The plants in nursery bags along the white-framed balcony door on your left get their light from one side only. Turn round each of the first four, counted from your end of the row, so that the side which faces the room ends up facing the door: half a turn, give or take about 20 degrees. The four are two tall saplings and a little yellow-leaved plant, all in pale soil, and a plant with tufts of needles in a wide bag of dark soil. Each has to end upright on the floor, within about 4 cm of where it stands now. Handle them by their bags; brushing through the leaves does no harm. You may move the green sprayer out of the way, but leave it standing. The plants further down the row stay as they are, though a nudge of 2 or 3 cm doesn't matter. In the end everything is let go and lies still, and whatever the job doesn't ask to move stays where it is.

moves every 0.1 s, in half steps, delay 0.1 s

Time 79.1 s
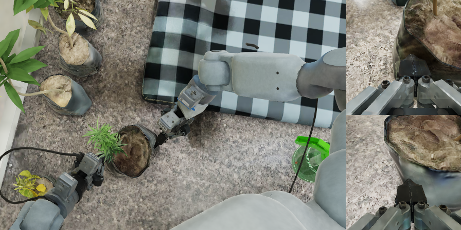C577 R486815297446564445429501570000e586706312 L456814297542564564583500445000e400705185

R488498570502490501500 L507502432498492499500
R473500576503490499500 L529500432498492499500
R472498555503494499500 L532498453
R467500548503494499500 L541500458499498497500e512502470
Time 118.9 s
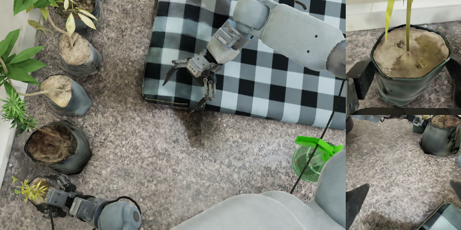C577 R500787324437553443433500574100e598699311 L404821270418550528532499595079e461734173

L503504499
L532470489
L559438480
L580424497499510497500
L579422512499516497500e493480456
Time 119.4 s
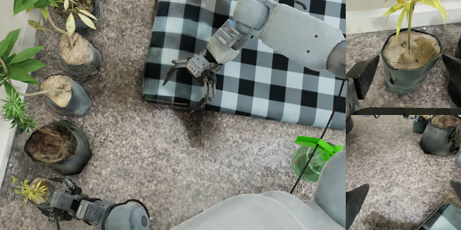C577 R500787324437553443433500574101e598699311 L413812268419550529534500594079e461732167

L572422534501526498500e479482462
L572426552500534496500
L568434556500536496500
L565436562500536496500
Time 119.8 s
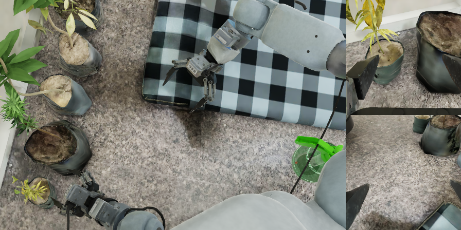C577 R500787324437553443433500574101e598699311 L425798275426552543550500586079e458729161

L562446551499538497500
L558450545499538497500
L555460528497538496500
L555464521497538496500
